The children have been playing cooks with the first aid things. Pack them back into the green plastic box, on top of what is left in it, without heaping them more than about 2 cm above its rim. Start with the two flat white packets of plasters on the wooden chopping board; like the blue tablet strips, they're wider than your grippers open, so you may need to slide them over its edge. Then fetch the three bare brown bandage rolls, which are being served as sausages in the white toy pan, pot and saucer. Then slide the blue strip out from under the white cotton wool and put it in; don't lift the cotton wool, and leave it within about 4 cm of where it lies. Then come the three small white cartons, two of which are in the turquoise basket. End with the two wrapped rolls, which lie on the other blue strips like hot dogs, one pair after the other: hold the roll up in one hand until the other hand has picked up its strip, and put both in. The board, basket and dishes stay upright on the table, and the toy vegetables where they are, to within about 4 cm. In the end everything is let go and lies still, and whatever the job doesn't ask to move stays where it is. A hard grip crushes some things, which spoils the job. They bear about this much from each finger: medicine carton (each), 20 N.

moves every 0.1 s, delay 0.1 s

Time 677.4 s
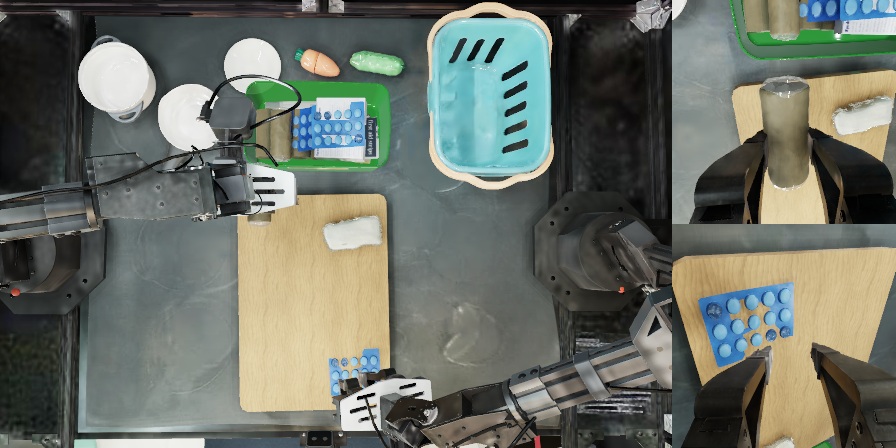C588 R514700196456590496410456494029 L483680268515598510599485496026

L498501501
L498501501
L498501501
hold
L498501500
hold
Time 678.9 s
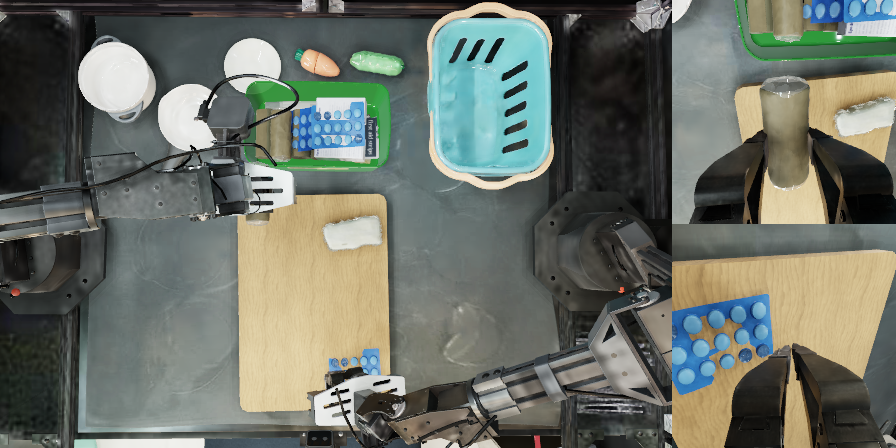C588 R504708195456590496410456494000 L482680269515598510599486497026

R498518499
R499518499
R501518500
R502519501
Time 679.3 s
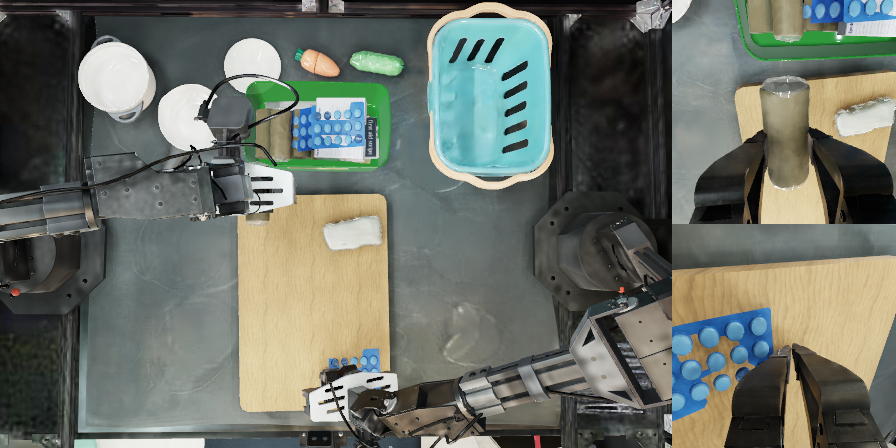C588 R503712195455589496411455493000 L482680269515598510599486497026

R508516502
R515515503
R519514503501501497500
R523515503502501496500
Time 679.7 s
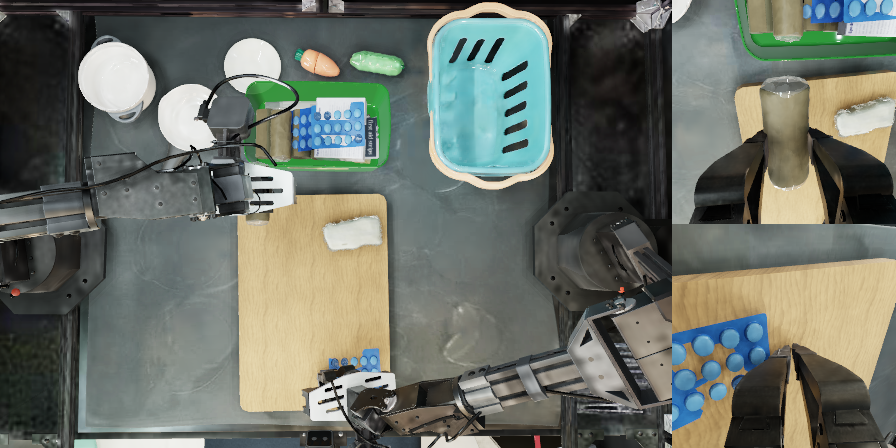C588 R503712194453588494412453495000 L482680269515598510599486497026

R526514502502500496500
R527515502502500496500
R527515502502500496500
R527514502502500496500
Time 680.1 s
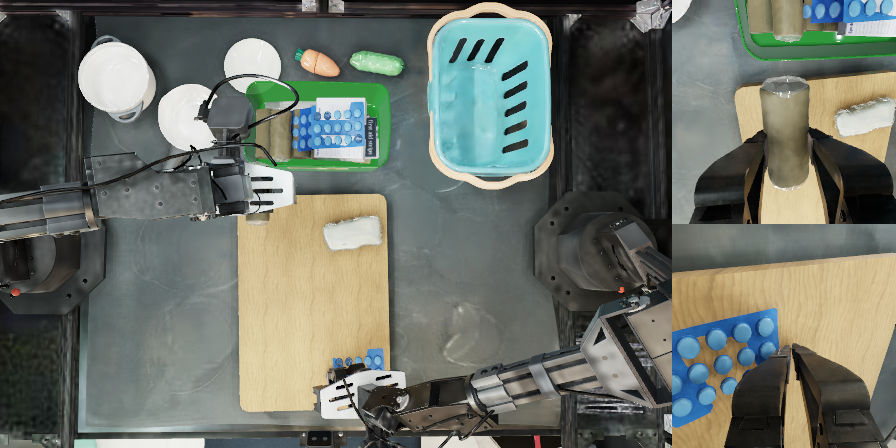C588 R507712195452588495412452495000 L482680269515598510599486497026

R528514501502500496500
R528514501502500495500
R528515501502499495500
R528515501502499495500
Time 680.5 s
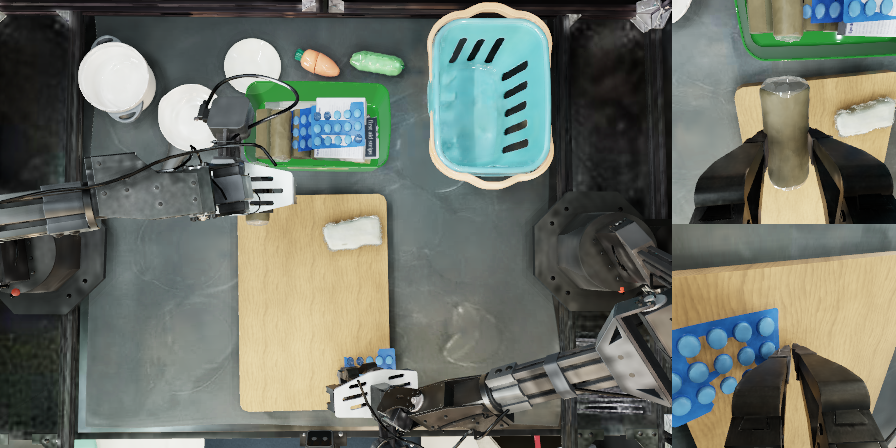C588 R512712195453588495412452495000 L482680269515598510599486497026

R521501501502500496500
R514489501501500496500
R524487501501500503500
R534489500499500511500
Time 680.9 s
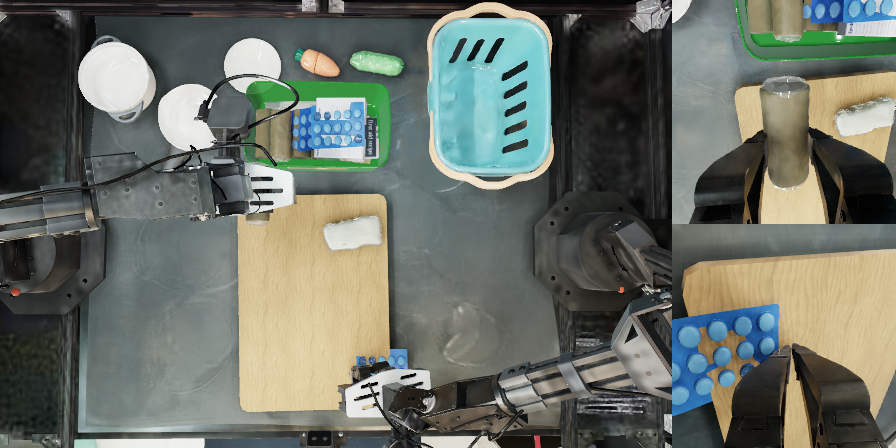C588 R517710197454589497411454496000 L482680269515598510599486497026

R532495498500498510500
R533501497501496511500
R533505501502498511500
R534505500502496511500
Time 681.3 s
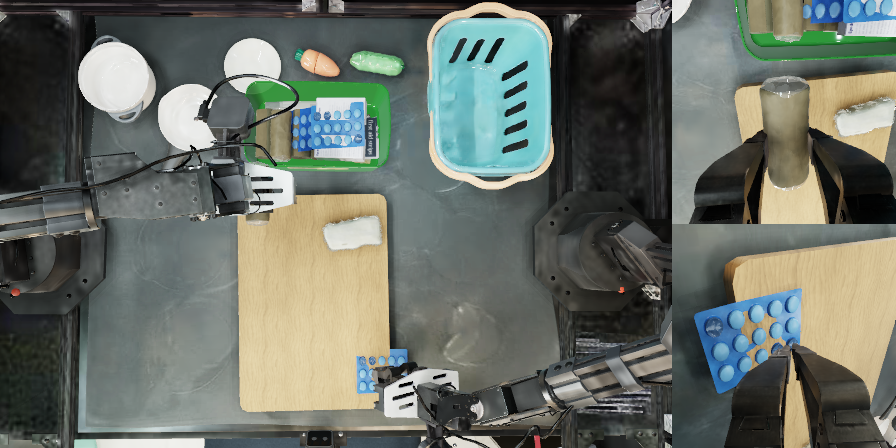C588 R527708197441580496419441500000 L482680269515598510599486497026

R527505499503495508500
R522505502503496507500
R520505503503497506500
R519505503502498505500
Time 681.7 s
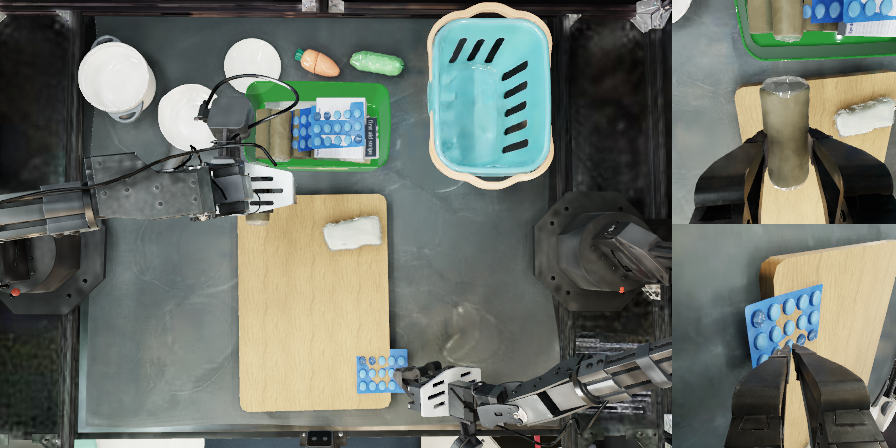C588 R534708196433574494426433498000 L482680269515598510599486497026

R517506502502498504500
R514506503502499503500
R513506504502499503500
R513505503502499503500
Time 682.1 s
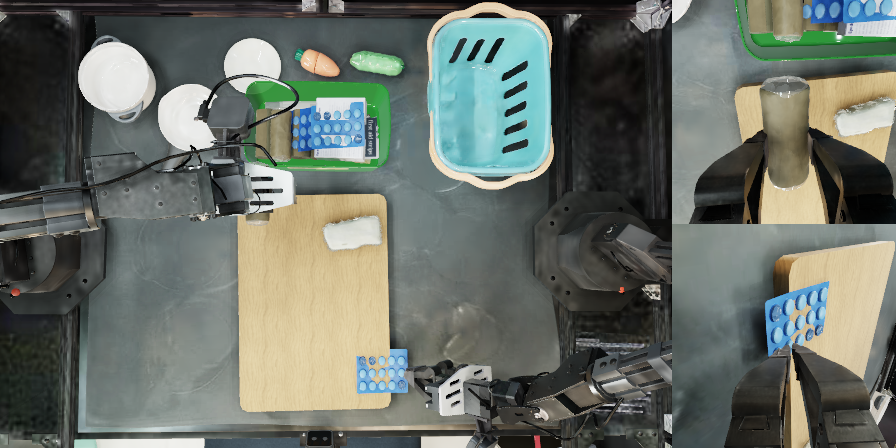C588 R538708196429570494430429498000 L482680269515598510599486497026

R513506503502499502500
R511506503502499501500
R508505503
R507505503
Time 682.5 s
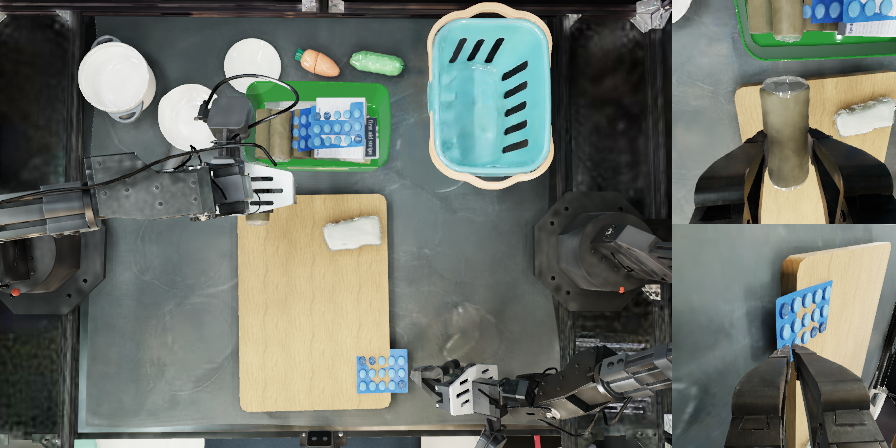C588 R540708196427568493432427497000 L482680269515598510599486497026

R505505504
R505505503
R505506504
R505506504
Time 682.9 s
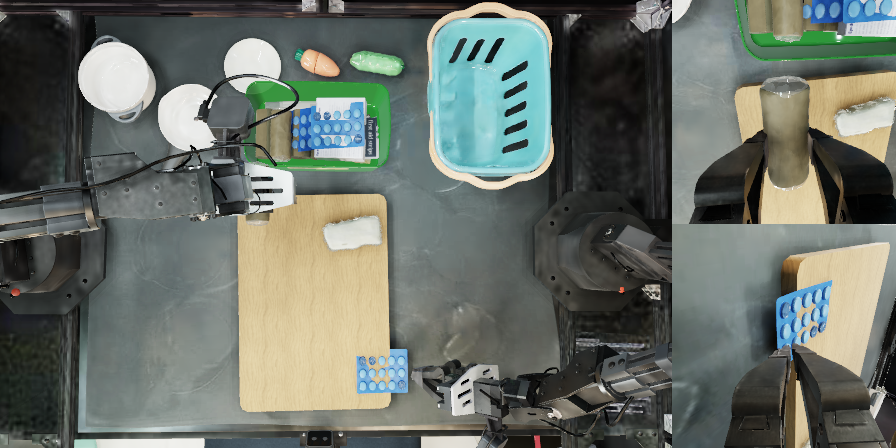C588 R541708196427568494432427497000 L482680269515598510599486497026

R504505502
R502504502
R501502501
R501503501
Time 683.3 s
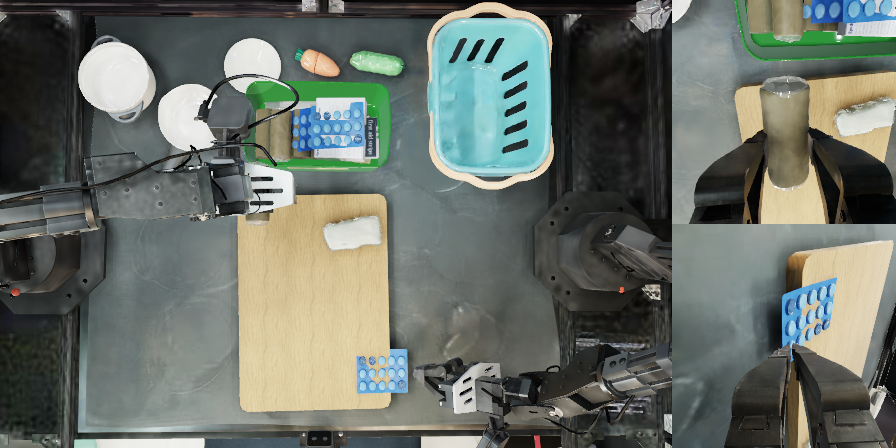C588 R542709196427568494432427497000 L482680269515598510599486497026

R501502501
R501502501
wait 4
R499507498500503501533
R498514497500507501533
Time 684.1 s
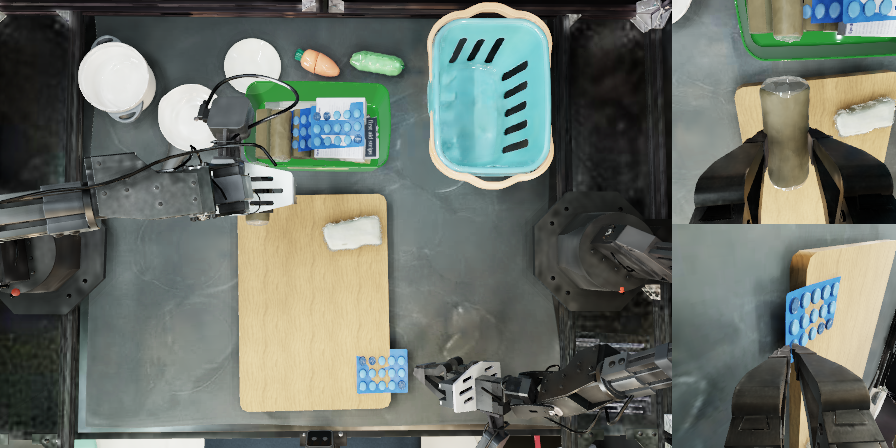C588 R542710197427569495431427497009 L482680269515598510599486497026

R498511496500505500524
R492505495500503500506
R487502495
R485501496499502501500
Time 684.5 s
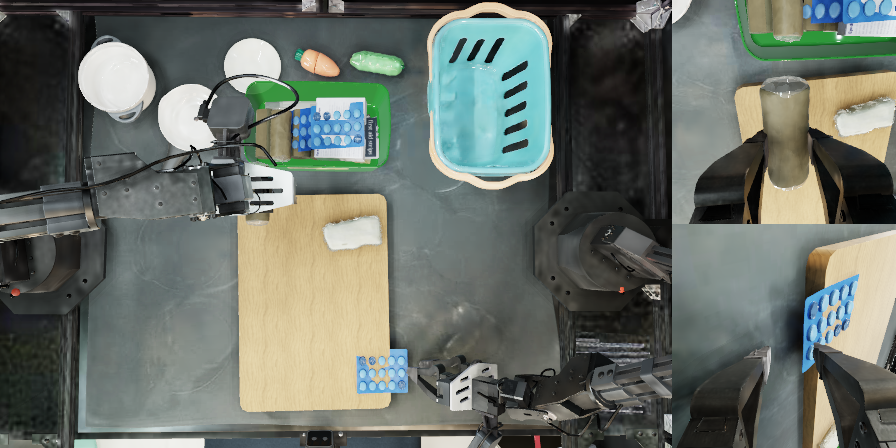C588 R541714196427569499431427499032 L482680269515598510599486497026

R488501499
R490501500
R490501501
R488500501
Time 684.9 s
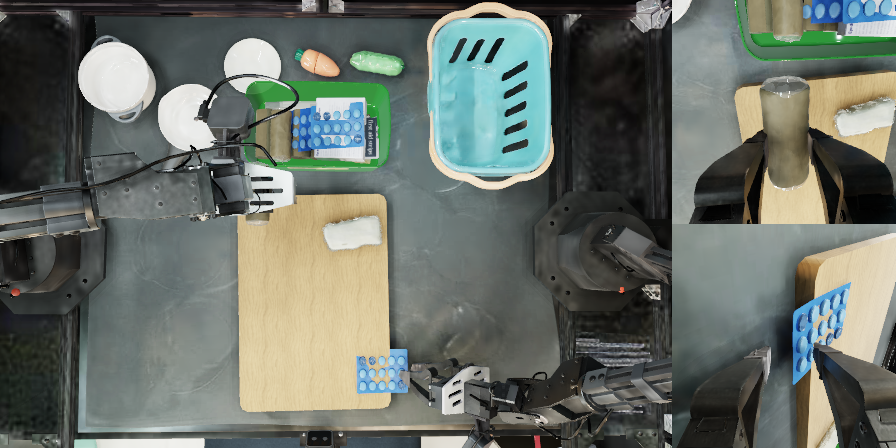C588 R538714195427568499432427500032 L482680269515598510599486497026

R488500501
R488500501
R491501501
R494501501
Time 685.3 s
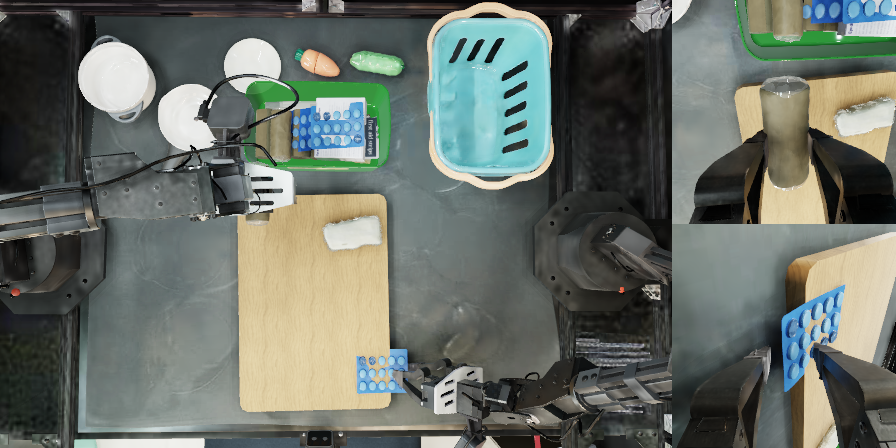C588 R535714195427568499432427500032 L482680269515598510599486497026

R496501501
R497501501
R497501501
R497501501
R497501501
R497501501
R497501501499501499468
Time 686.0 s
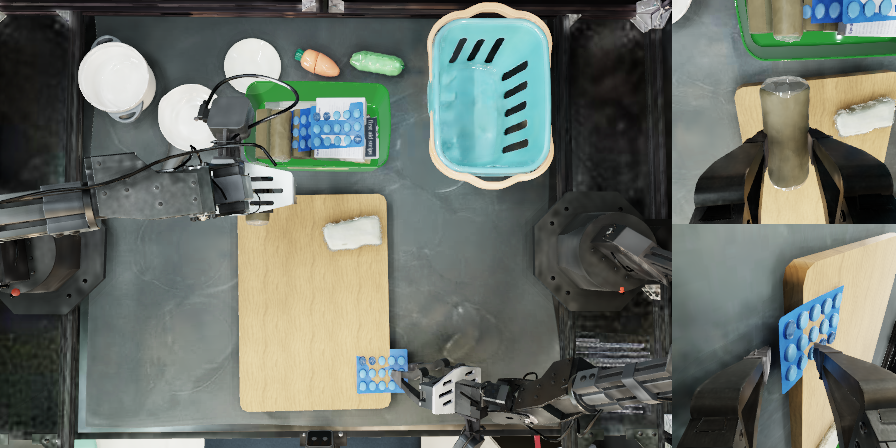C588 R535714195427568499432427500032 L482680269515598510599486497026

R497501501499501499468
R496499501500501500481
R498500501500501500485
R498500502500501500485
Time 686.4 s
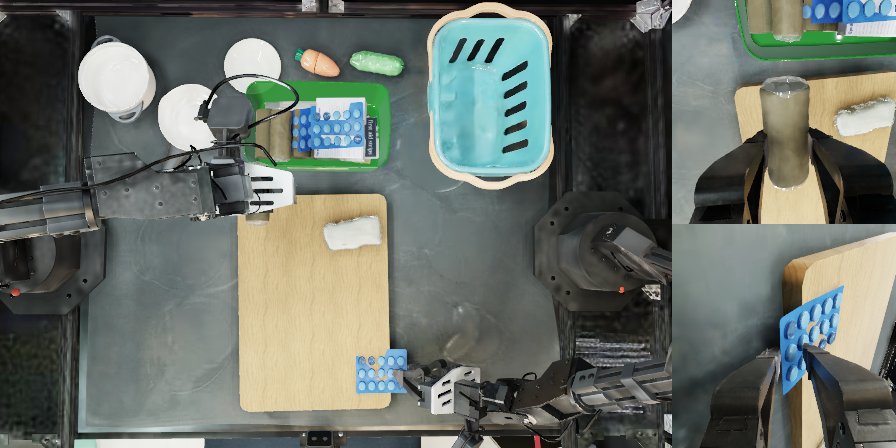C588 R535714195427568499432427500016 L482680269515598510599486497026

R498501501500501500485
R497493501
R497484501
R496475502
R495468500498502500486
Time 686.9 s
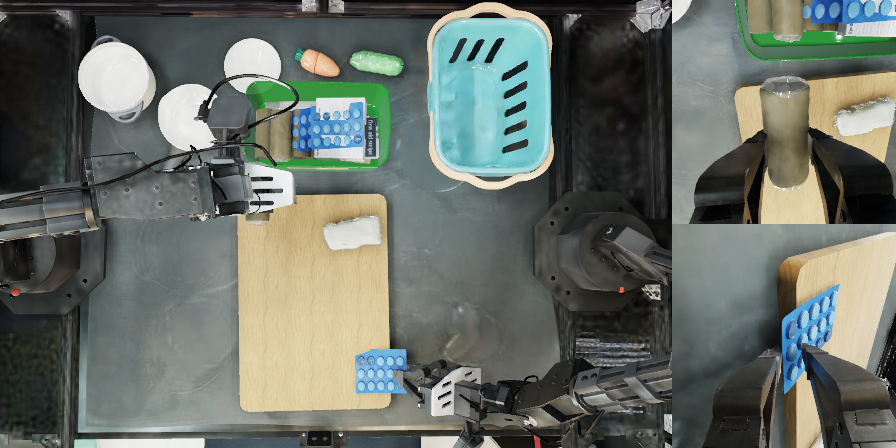C588 R535711196427568500432427498012 L482680269515598510599486497026

R493460500497502500489
R492454500497502501492
R491452499497502501495
R491451498497502501500
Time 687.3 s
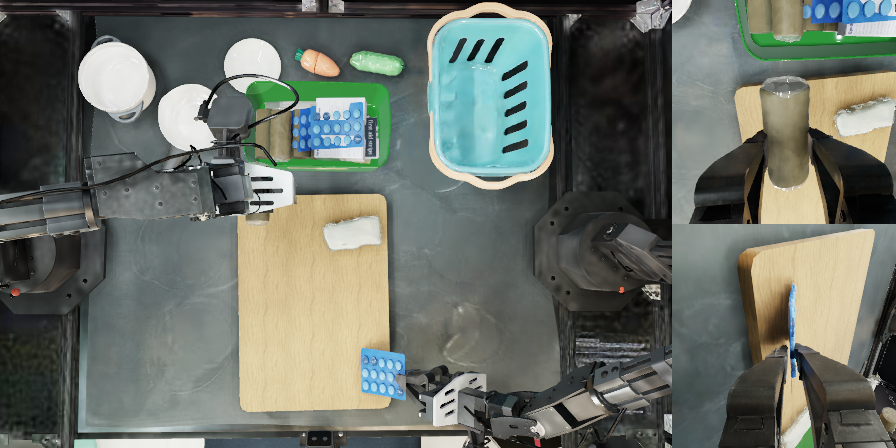C588 R533698197428569501431428498003 L482680269515598510599486497026

R492464498496502502500
R495479498496501502500
R497489498
R497490497
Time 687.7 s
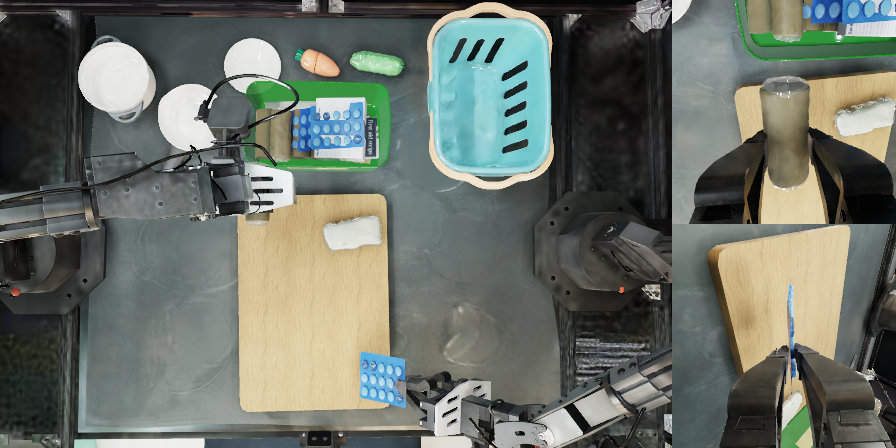C588 R532692197428569501431428500003 L482680269515598510599486497026

R497491497
R497491497
R497493498
R498495499
